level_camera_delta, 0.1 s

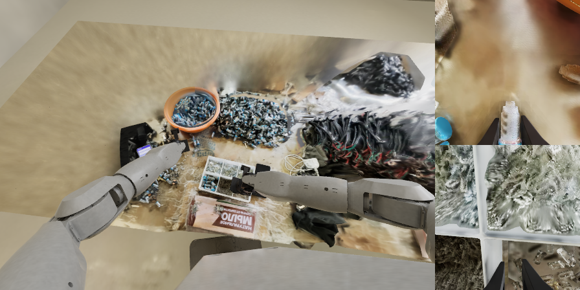R 100 905 234, -15 98 14, 95 18 -24, 14. L -212 917 477, -8 88 47, 97 -5 25, 17. Base. Head -6 62. Camera 931, 0 88 47, 100 0 0

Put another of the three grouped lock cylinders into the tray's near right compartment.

R500501499500500500501 L500500500500500500490 B500500500
